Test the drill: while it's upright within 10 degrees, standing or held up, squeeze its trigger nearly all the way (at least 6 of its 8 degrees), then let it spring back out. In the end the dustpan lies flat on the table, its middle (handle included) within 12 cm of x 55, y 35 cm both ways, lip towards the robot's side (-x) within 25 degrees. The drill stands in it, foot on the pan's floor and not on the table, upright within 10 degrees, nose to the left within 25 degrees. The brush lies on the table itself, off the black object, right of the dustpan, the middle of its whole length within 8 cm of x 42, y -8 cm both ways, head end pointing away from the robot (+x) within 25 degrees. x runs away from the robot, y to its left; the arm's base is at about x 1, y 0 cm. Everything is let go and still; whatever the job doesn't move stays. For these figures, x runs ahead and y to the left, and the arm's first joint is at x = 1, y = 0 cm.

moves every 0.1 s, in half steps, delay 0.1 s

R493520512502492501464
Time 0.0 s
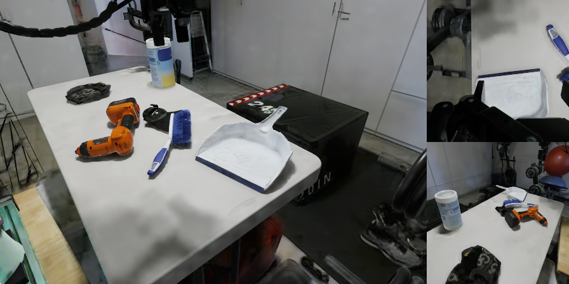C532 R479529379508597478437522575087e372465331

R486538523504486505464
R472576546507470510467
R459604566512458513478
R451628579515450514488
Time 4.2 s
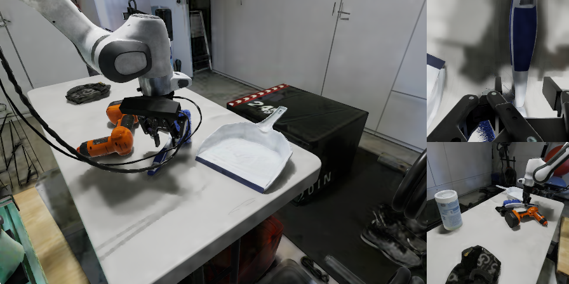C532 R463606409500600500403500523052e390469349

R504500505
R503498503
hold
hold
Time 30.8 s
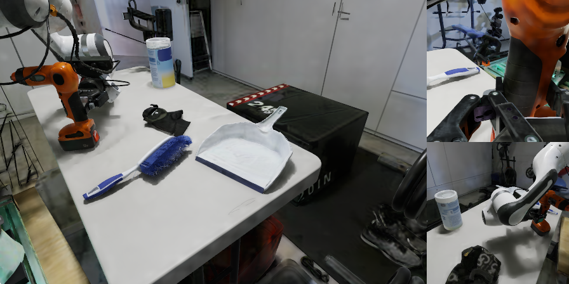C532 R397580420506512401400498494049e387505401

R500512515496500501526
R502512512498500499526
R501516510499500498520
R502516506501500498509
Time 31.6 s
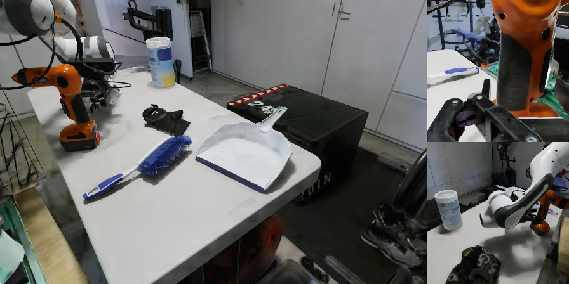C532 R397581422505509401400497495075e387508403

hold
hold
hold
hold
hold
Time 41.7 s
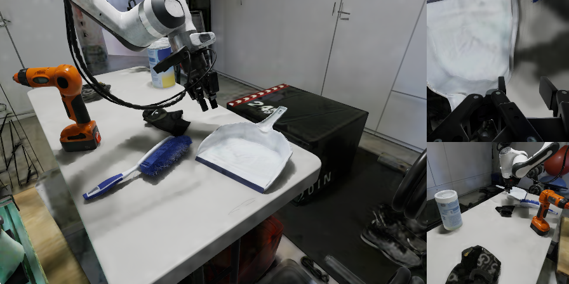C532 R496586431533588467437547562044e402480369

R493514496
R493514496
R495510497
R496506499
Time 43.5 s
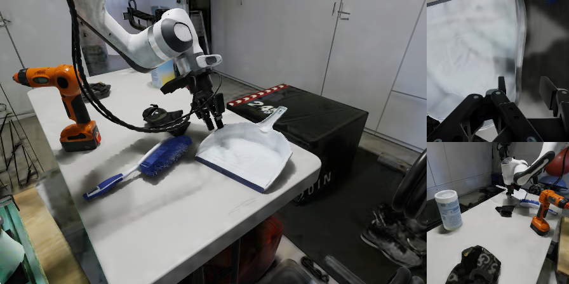C532 R501602423533588466439548563044e406484372

R511528488
R507514494
R503504497
hold
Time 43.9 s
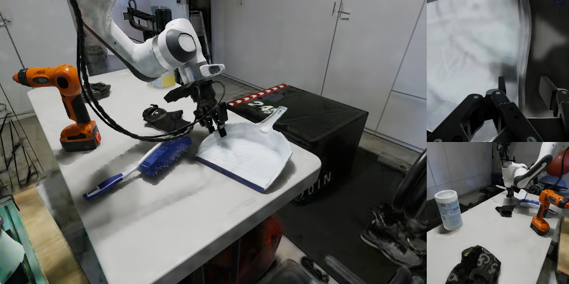C532 R502606422533588465439548563044e408486373

hold
hold
R501500498501502502460
R499500498501502502460
R498500501501500502460
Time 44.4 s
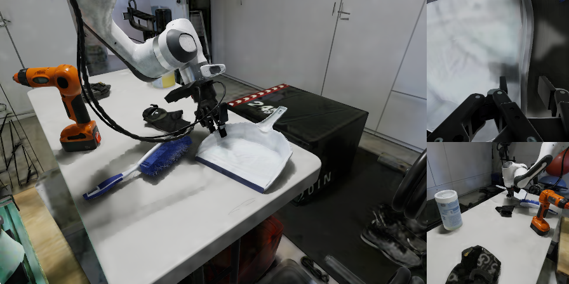C532 R503606421533588466439547564031e408486372

R497500503501500502468
R497500503501500502479
R499498502500500500489
R497500503501500502492
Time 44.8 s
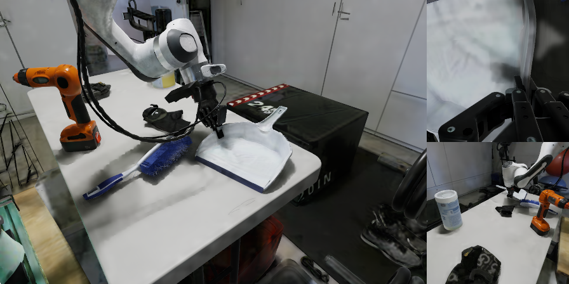C532 R503606421532588466439547564008e408486372

R497500503501500502492
R497500503501500502492
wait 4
R498478501
R498456501
R499424498
R500396494
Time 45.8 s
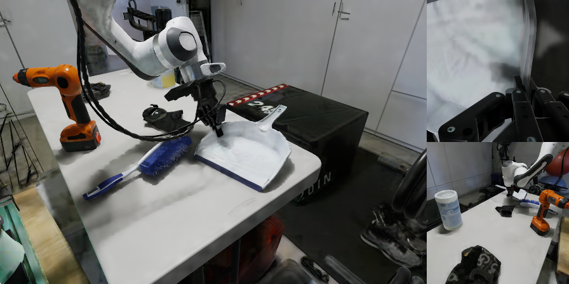C532 R502603423532589467440546565008e408484371

R503394489
R504406486
R504438484
R504466484
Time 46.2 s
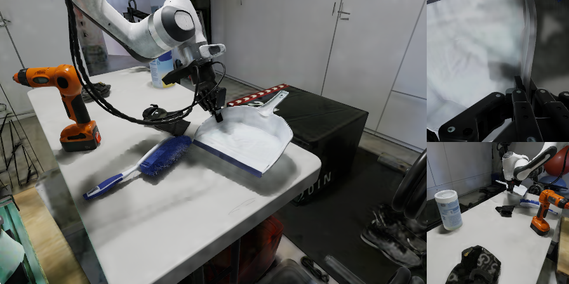C532 R502590423532589467440546566008e405481368

R504484486
R502492487
R503492491
R504492493
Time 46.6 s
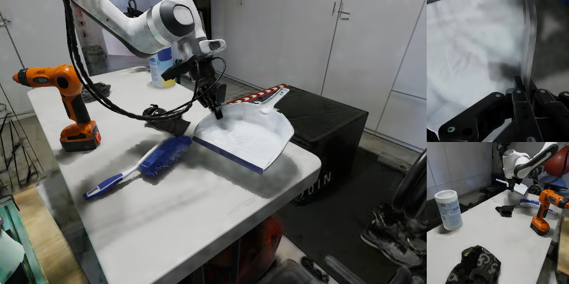C532 R502589422531589466439546565008e404480367

R503492497
R503492497
R502494499
hold
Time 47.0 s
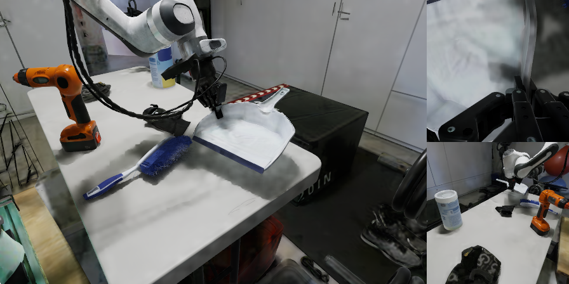C532 R502588421531589466439546564008e404480367

hold
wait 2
R479500513
R457498525
R417496550499498498492
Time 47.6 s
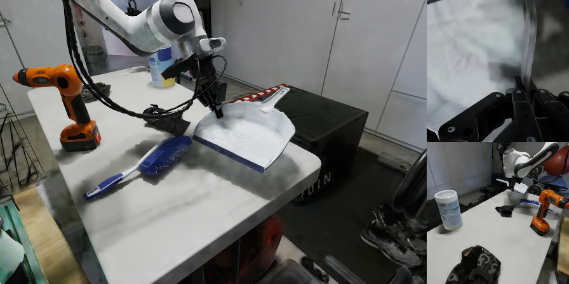C532 R501588422532589466438546564008e403480367

R382494567499498498492
R353494580501498498492
R339494582501498498492
R336494578501498498492
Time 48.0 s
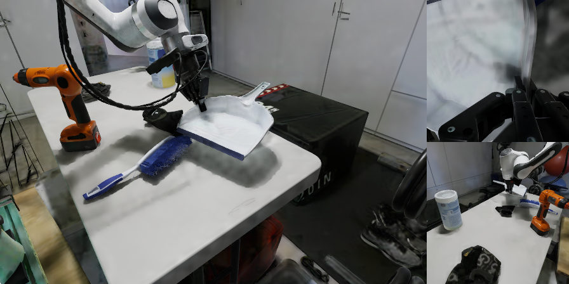C532 R484587435533588466436547561008e398479369

R338494573
R342496572503500497492
R342498572504500499492
R345500574504500499492
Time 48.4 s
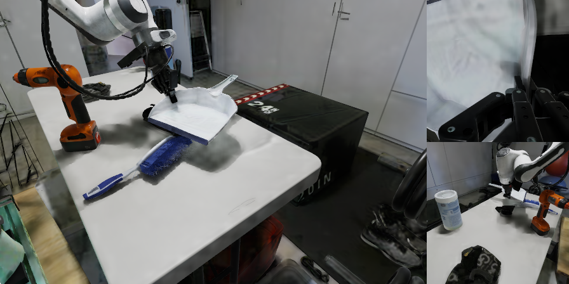C532 R457586450534588468433547558008e390477371

R345500575502500499492
R348502579
R350502584501500498492
R352506590
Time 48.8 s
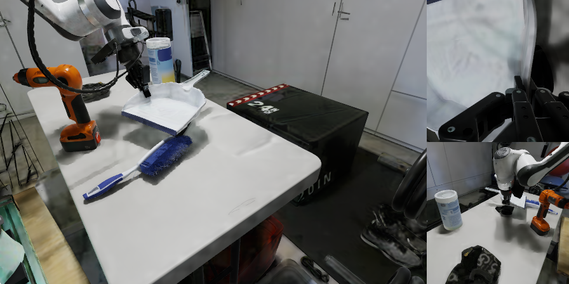C532 R433584461535588470431547555008e385478374

R353514596501502498492
R352520598501502498492
R354524600502502499492
R353524602500502500492
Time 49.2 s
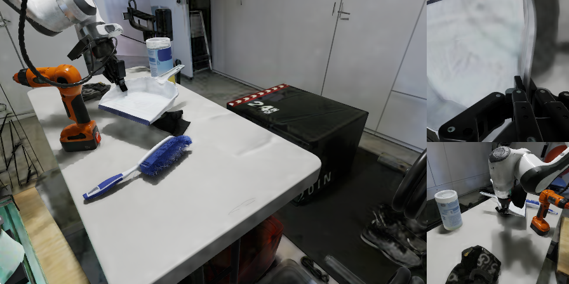C532 R410585473537588471429547553008e380482381

R354524604500502500492
R363532599
R370540595502504499492
R406568576
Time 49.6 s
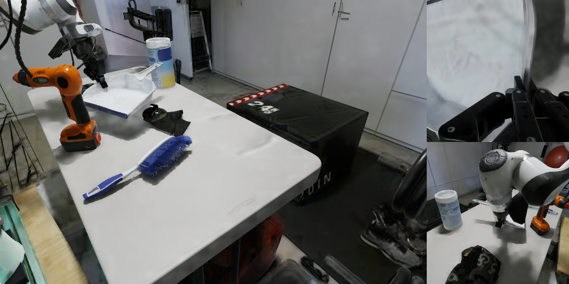C532 R391586484538588472428547551008e376489389

R436590559500506500492
R472598538499508498492
R493598525501508498492
R502578522503508497492
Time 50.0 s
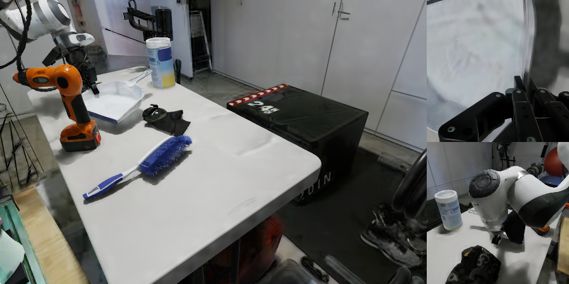C532 R382598488537588470427547550008e373496397

R504562522505506496492
R504538522507506496492
R506524521507504496492
R506514521507504496537
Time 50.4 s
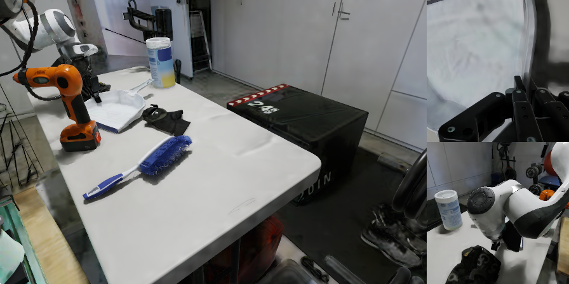C532 R382604489536588469428548550008e373500399

R506514519507504496537
R506516519507504496536
R505516515505504496526
R502518514506504498515
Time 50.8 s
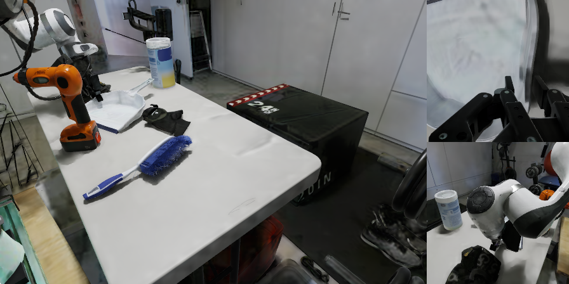C532 R383603490537588470429548552039e373500399

R501516510504502499506
R500512508
R499504504
hold
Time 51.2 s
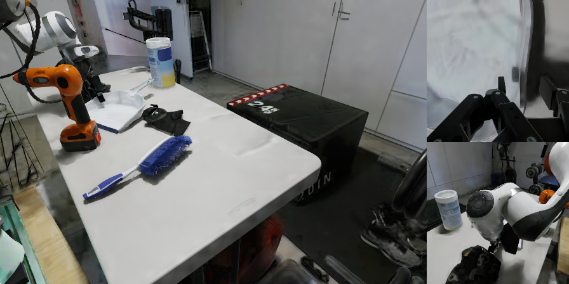C532 R383606491538588471430547553045e373502400

R498496501
R498496499
R499498496
R499498496
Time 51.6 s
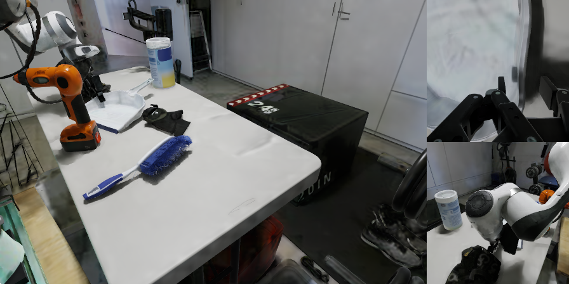C532 R383606492537588472430547553045e373502400

R499498496
R499498496
R499498496
R499498496
R499498496
R499498496
R501498496
R501498496
R501498496
R501498496
R501498496
R501498496
R501498496
R492476502
R482454510
R470408511502502501537
R462370513505504503537
R472346483509512503534
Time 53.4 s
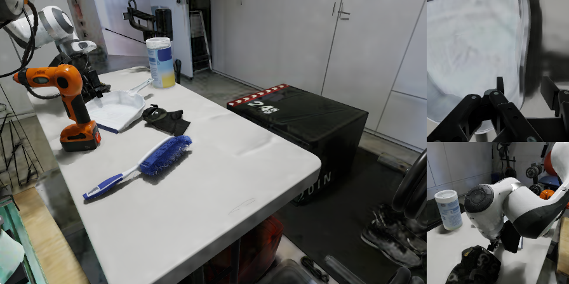C532 R380594492538588472430547554062e373497397

R483338451514518506524
R497340421517524509514
R508346400519528509500
R513350383519530509500
